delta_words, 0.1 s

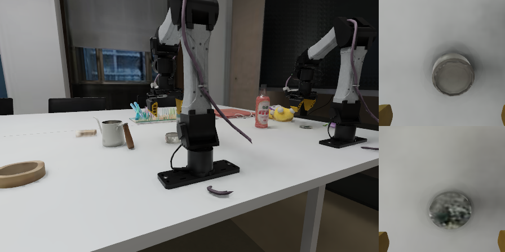R 565 125 1018, -3 100 6, 87 -1 50, 85. L -82 105 751, 0 100 9, 90 -4 44, 84. Camera 219, 0 21 98, 100 0 0

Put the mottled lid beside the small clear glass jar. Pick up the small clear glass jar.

R right 10 down 18 near 5 tipnear 2 tipright 1 close 1 L right 9 down 22 tipnear 3 ccw 1 close 1
